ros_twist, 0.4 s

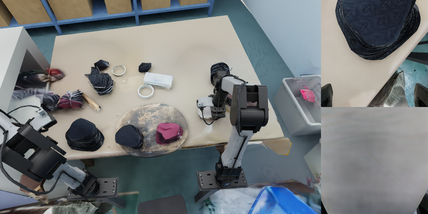R 334 -317 16, 0 -1 -100, 100 -6 0, 82. L 189 439 152, 26 -31 -92, -77 -64 0, 84. Camera -162 -13 861, 54 -2 -84, -7 -100 -2

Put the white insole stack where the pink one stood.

right_twist: {linear: {x: 0.039, y: -0.002, z: 0.055}, angular: {x: -0.03, y: -0.17, z: 0.00}}
right_gripper: {position: 0.098}
left_twist: {linear: {x: 0.000, y: 0.000, z: 0.000}, angular: {x: 0.00, y: 0.00, z: 0.00}}
left_gripper: {position: 0.083}
